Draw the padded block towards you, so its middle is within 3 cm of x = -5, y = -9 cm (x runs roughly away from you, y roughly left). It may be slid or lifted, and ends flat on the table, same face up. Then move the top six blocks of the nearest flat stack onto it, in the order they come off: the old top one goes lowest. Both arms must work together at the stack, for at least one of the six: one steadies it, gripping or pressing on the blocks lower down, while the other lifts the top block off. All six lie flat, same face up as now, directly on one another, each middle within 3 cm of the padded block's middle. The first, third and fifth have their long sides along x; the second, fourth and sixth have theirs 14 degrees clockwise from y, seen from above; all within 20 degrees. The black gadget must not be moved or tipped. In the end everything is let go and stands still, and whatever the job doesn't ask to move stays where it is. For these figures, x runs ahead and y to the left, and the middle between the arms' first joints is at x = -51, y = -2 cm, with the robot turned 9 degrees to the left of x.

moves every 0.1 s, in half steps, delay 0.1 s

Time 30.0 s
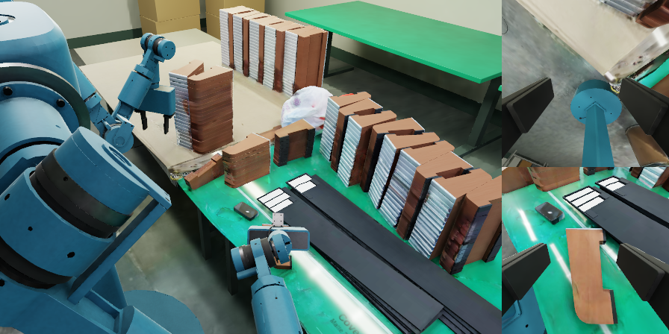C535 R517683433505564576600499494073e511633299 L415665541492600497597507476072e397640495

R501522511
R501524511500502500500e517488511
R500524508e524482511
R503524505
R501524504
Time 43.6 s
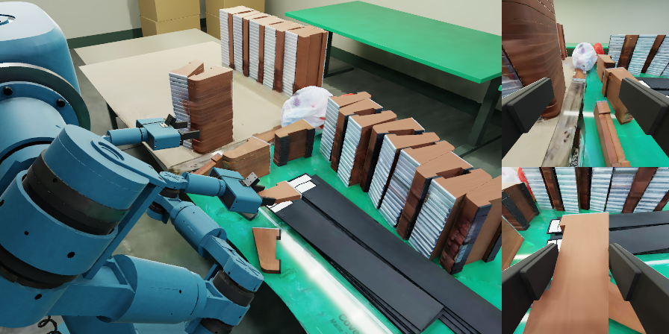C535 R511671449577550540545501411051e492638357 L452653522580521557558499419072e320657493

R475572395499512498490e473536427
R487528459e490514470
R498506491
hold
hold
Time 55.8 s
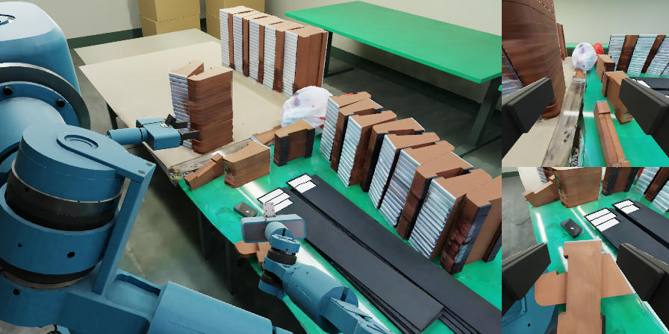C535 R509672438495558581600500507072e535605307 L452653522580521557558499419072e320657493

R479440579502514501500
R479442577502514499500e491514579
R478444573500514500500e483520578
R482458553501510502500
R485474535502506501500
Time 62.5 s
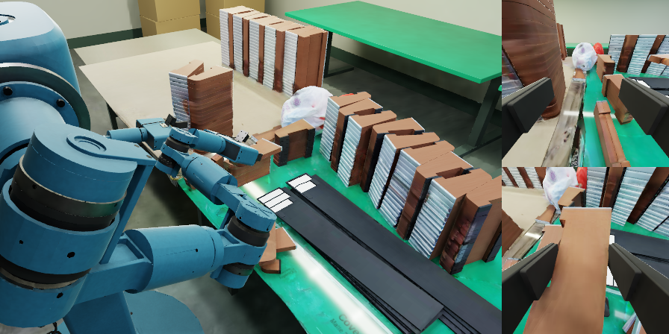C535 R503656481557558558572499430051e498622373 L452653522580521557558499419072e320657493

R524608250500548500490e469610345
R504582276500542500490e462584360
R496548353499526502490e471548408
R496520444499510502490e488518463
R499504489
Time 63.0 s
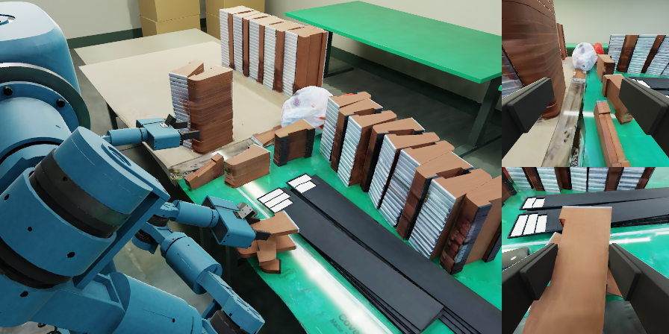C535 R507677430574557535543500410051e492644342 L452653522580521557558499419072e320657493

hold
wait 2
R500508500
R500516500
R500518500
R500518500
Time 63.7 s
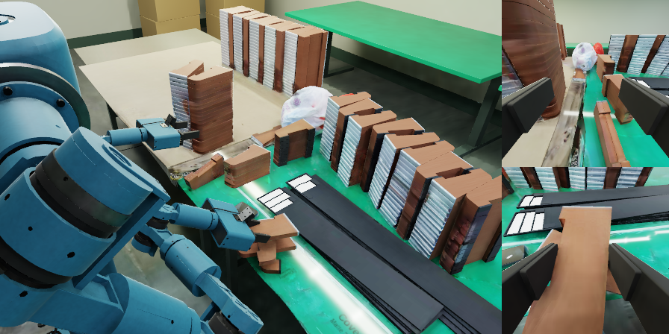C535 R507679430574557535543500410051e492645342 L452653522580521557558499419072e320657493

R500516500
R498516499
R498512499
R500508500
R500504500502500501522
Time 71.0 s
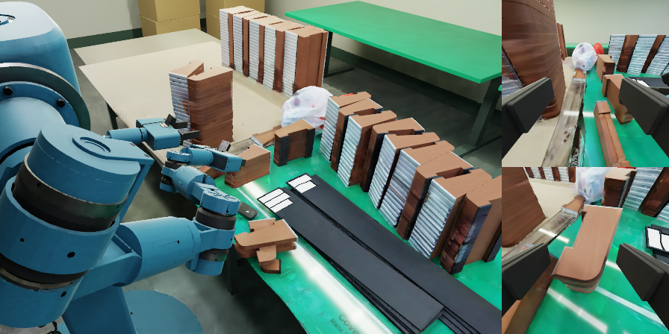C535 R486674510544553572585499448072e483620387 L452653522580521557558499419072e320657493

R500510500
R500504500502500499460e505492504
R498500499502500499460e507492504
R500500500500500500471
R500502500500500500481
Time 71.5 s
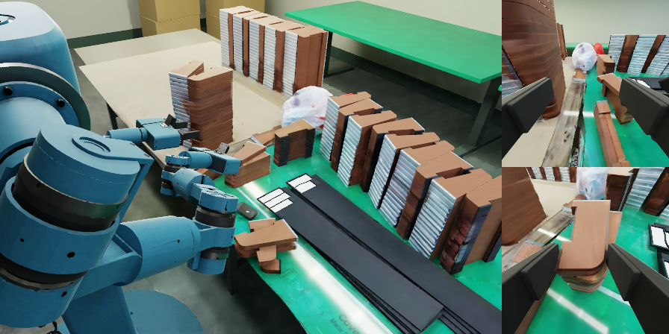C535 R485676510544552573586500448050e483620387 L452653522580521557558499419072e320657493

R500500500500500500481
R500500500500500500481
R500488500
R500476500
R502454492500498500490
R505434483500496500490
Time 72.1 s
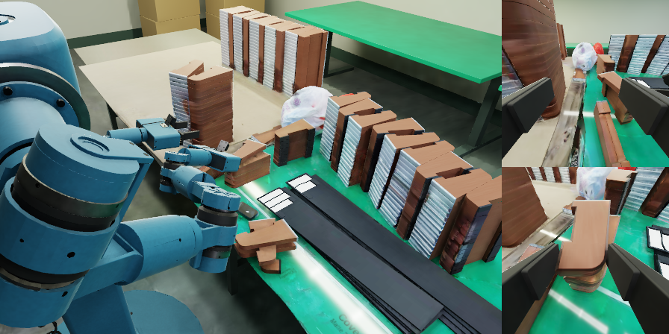C535 R485672509544552573586500448050e485619387 L452653522580521557558499419072e320657493

R512434468500492500490
R515442456500490500490
R515462465500494500490
R509478478500496500490
R505490489e506512485
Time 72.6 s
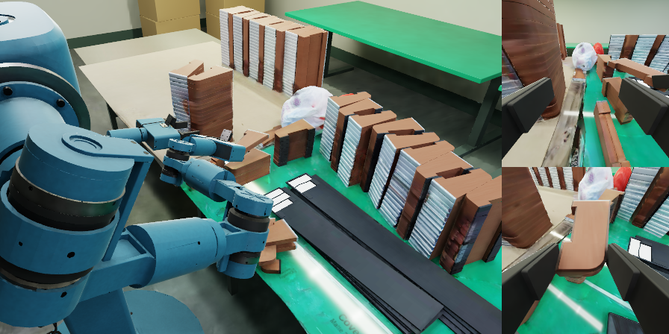C535 R488658501540553575589499454050e499616381 L452653522580521557558499419072e320657493

R505498497e497514491
hold
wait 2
R504502499e506502495
R517510491502496501490e519506478
R535520479502490501490e538512455
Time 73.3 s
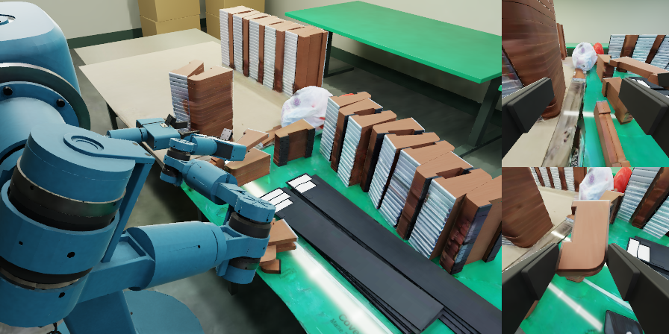C535 R489657500538552576589500455050e501618377 L452653522580521557558499419072e320657493

R554528466502488499490e553514434
R567534449504484499490e563514412
R573540430502482499490e570512391
R572540413501480496490e567508378
R564538396501476498490e564500362
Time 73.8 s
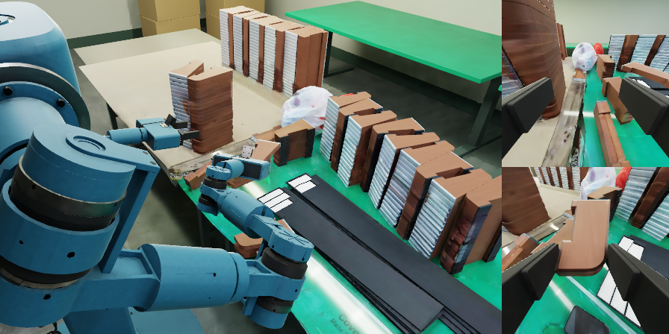C535 R503665487525549583596500471050e515620355 L452653522580521557558499419072e320657493

R557536377501476498490e557492350
R547530364499476498490e546484345
R534526356496474499490e533476345
R525520351496476499490e522466348
R510512353496476499490e511462357
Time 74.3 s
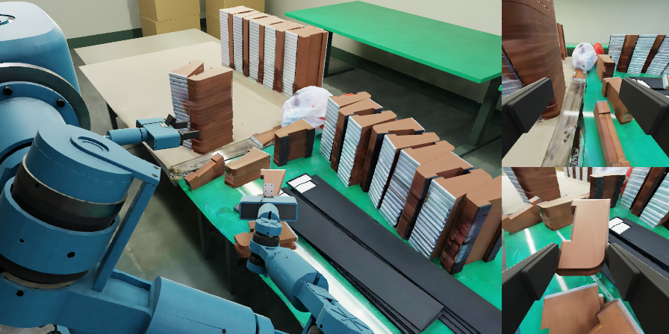C535 R512672453503549587600499497050e528617316 L452653522580521557558499419072e320657493

R499508362496478499490e502460373
R493504377496482501490e494460392
R491502397494484500490e493464412
R492500422496490501490e492470437
R495500455498496499490e492484462
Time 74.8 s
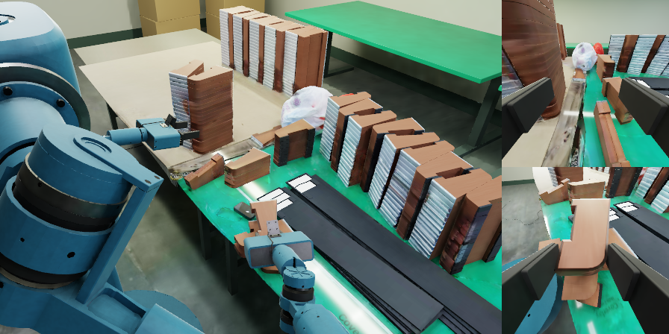C535 R510674421487553584599499516050e528607287 L452653522580521557558499419072e320657493

R501500484e500492487
hold
hold
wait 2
R499508496
R499514489
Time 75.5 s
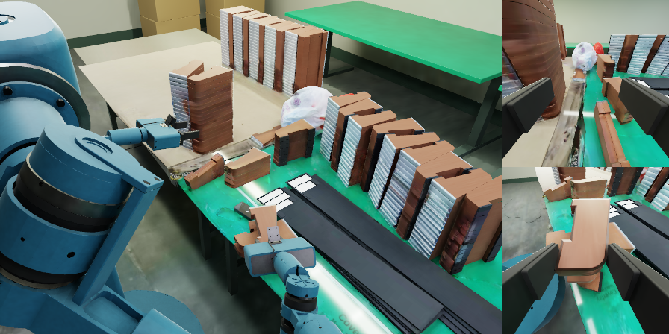C535 R510674417486553584598499517050e527606283 L452653522580521557558499419072e320657493

R499518489
R498518493499500502490
R499518496
R501516498
R498512499
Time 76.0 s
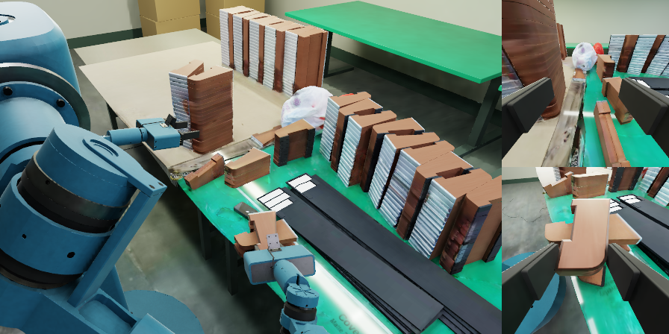C535 R510678415485553583598500517050e524609281 L452653522580521557558499419072e320657493

R498508499
R500504500500500500523
R500502500500500500523
R499500502500500500515
hold
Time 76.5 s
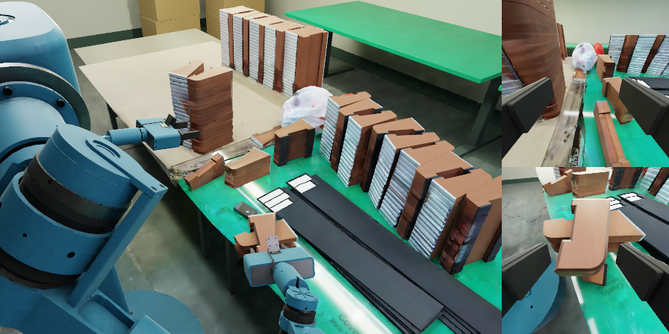C535 R509680415485553583598500517072e523611281 L452653522580521557558499419072e320657493

hold
hold
R500488500
R500476500
R499452512500502500500
R495434524500504500500
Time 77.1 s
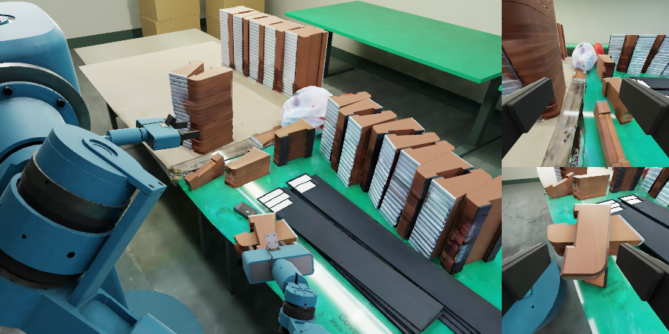C535 R508676416485553583598500517072e525608283 L452653522580521557558499419072e320657493

R490432547501508498500
R483440564501512498500
R481444565501512498500
R479450563500512500500
R484464545500508500500
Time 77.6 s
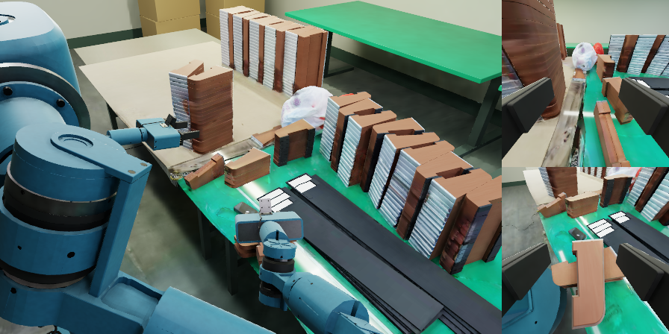C535 R506660429495554584600500506072e536598296 L452653522580521557558499419072e320657493

R490476528e500512527
R494490513e494518505
R497498503
hold
hold
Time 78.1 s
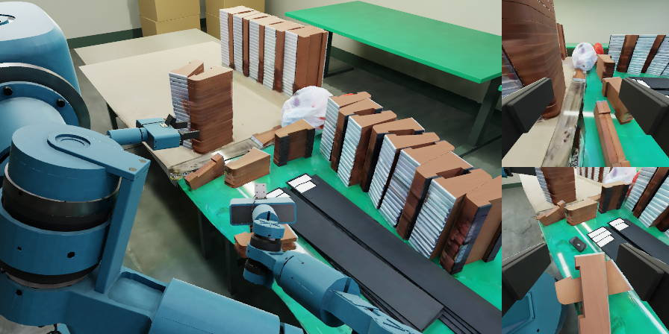C535 R504656434497553584600499504072e537599304 L452653522580521557558499419072e320657493

hold
R500504506500502500500e498506508
R505514525501504498500e498516527
R511526547499506498500e497524551
R513536570497510495500e492534577
R508542592499512496500e483544599
R499542608501514496500e473548613
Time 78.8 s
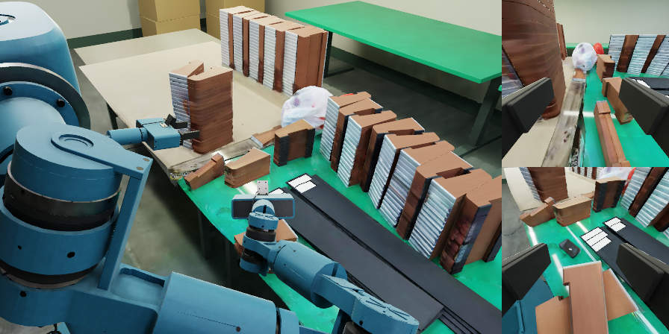C535 R508662447505554584600496497072e535604316 L452653522580521557558499419072e320657493

R498538618500518494500e459552624
R483532626501520496500e442552631
R468524630504520499500e427548635
R457514625504522501500e413544631
R446504618504524501500e402536625
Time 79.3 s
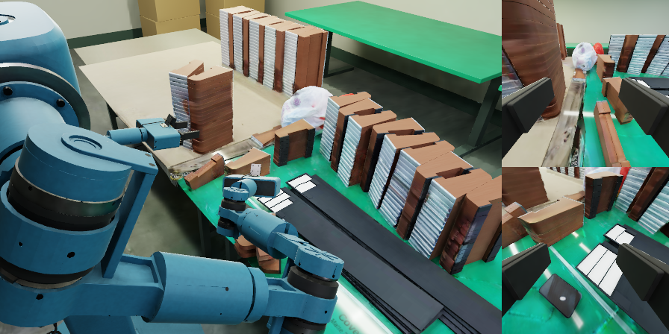C535 R506671479523553582597493477072e521617349 L452653522580521557558499419072e320657493

R435496606503524503500e394528617
R433492591503522505500e393518602
R435488572502520507500e398510584
R435484558502518507500e406502570
R442486541503516505500e421498556
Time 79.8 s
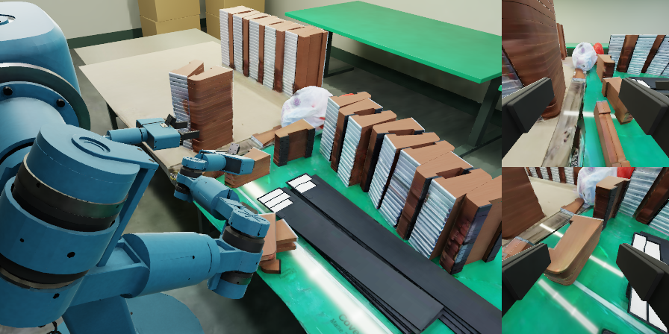C535 R492670503540552576589497455072e495623376 L452653522580521557558499419072e320657493

R457488527501510504500e441496539
R475492515499506504500e465498521
R490498505e485498508
R497500503
hold
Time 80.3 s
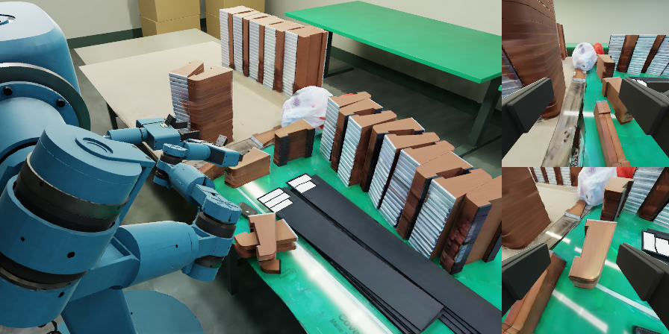C535 R484668508544553573586500449072e483623384 L452653522580521557558499419072e320657493

hold
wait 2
R503508503
R507518506
R507520506
R507520506
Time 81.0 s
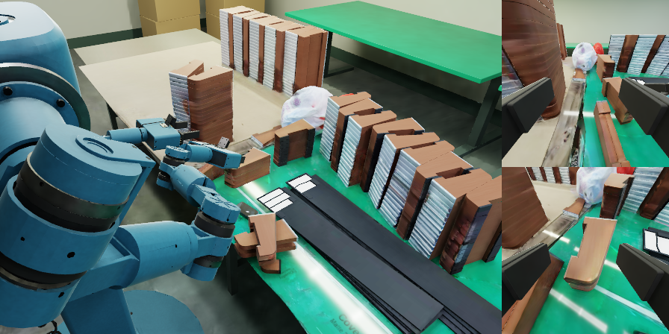C535 R486671509544553573586500449072e482623385 L452653522580521557558499419072e320657493

R505520506
R505520504
R503518503e500492508
R501518502501502498500e499490510
R501516502
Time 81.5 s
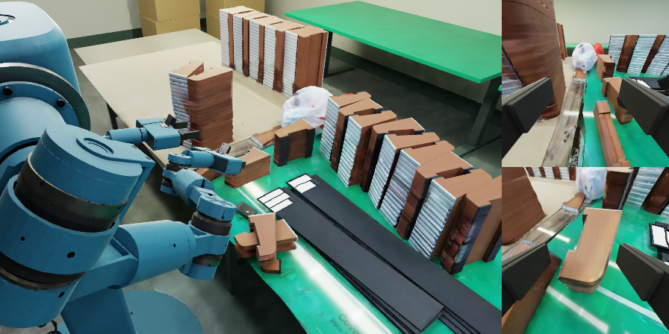C535 R487677510544553572585500448072e481623385 L452653522580521557558499419072e320657493

R500516500
R500512500
R500508500
R500504500500500500460
R500502500500500500460
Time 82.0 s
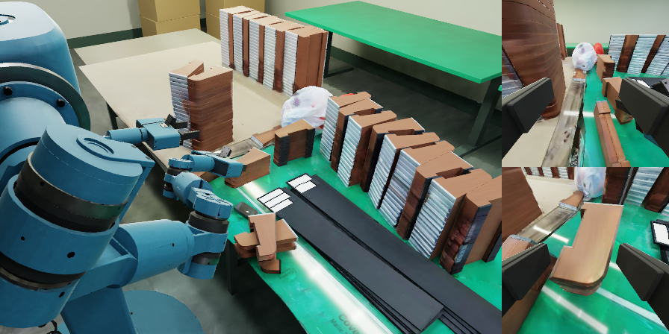C535 R487679510545553572585499448065e479623386 L452653522580521557558499419072e320657493

R500500500500500500472
R500500500500500500480
R500500500500500500480
R500498500500500500480
R500488500
R500476500
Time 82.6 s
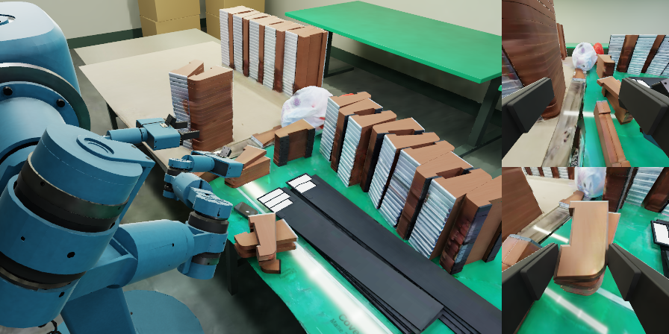C535 R487679510545553572585499448051e480622386 L452653522580521557558499419072e320657493

R501452488e535482500
R503434476500504500490e547478497
R509434455500510500490
R509442436502514501490
R507450435502514501490
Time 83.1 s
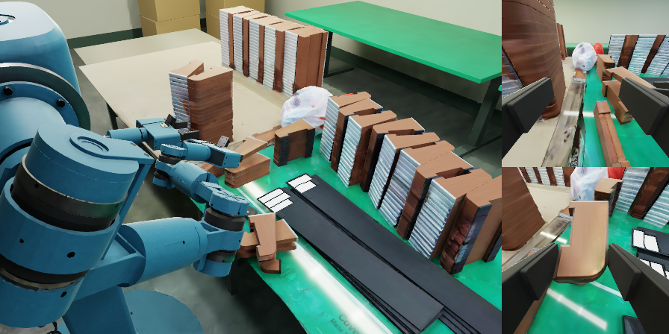C535 R487665502548553570582499443051e488620385 L452653522580521557558499419072e320657493

R506454439500512500490
R502468457500508500490
R501480475
R501490488
hold
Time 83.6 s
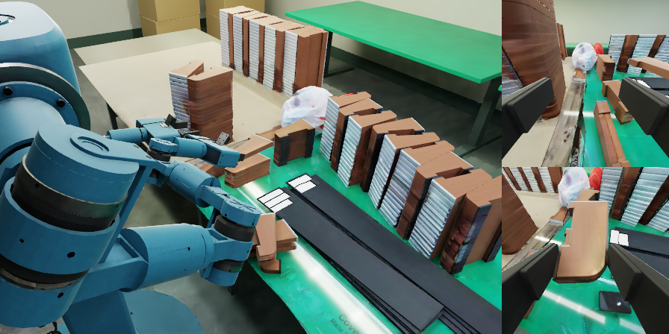C535 R488656491554552566577500437051e492621380 L452653522580521557558499419072e320657493

hold
hold
R505506485500504500490e497508495
R513524443498514499490e495528474
R521542394498524499490e493552446
R523550350498532501490e490570420
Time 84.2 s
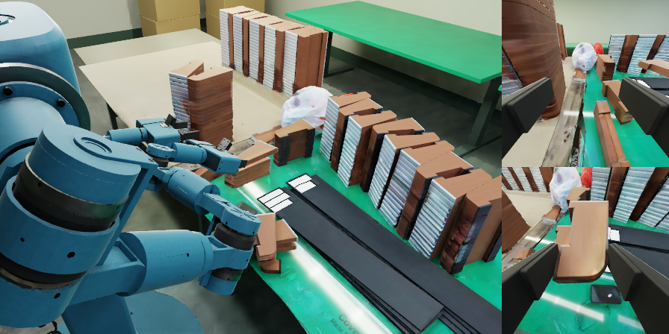C535 R491659481559552561572499431051e492626375 L452653522580521557558499419072e320657493

R523550325499536502490e484574406
R513546314499536502490e480572398
R509534321499534502490e476560403
R504524353499530504490e478544420
R500514408499518502490e485524452
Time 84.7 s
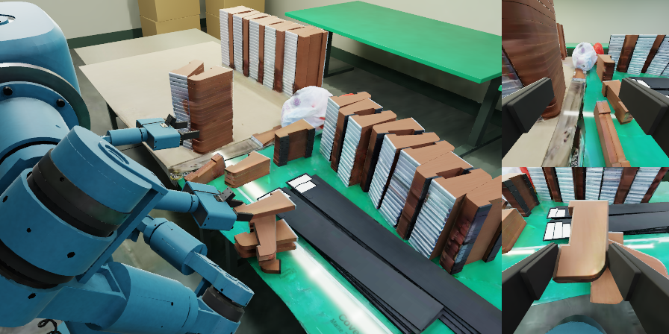C535 R496668435576552538545499411051e488642353 L452653522580521557558499419072e320657493

R499508466e496510480
R500502494
R500500500
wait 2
R501506496500494500490
R502514494499490502490
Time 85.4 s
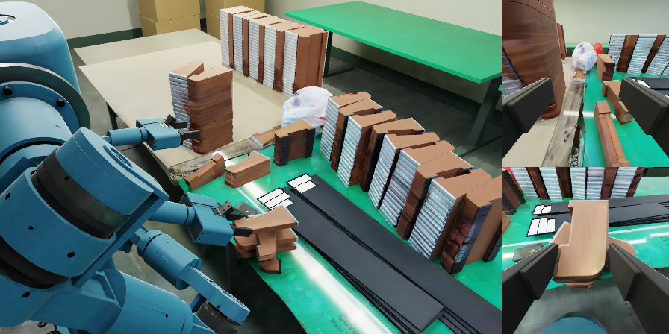C535 R496670427577553535542500409051e487645347 L452653522580521557558499419072e320657493

R504518493499492502490
R504518495500494500490
R501516496
R501516498
R500512500
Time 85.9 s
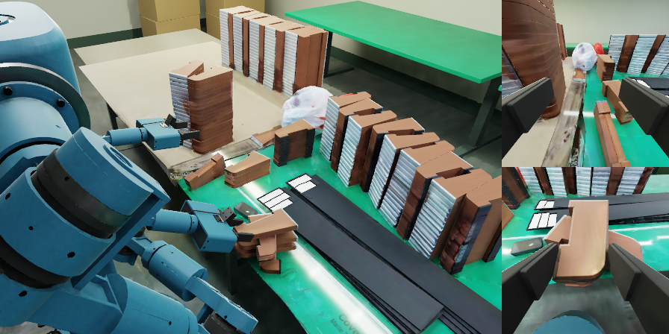C535 R496674427575553540547500412051e490645342 L452653522580521557558499419072e320657493

R500508500
R500504500500500500522
R500502500500500500522
R500500500500500500514
hold
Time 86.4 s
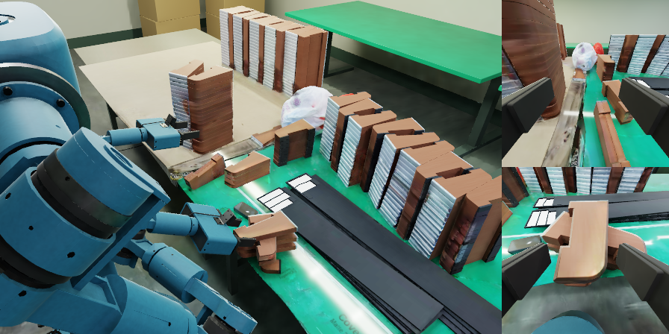C535 R496675427575553540547500412072e489646342 L452653522580521557558499419072e320657493

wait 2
R500490500
R500478500
R499454510500498500500
R498434520500496500500
R496434536502492501500
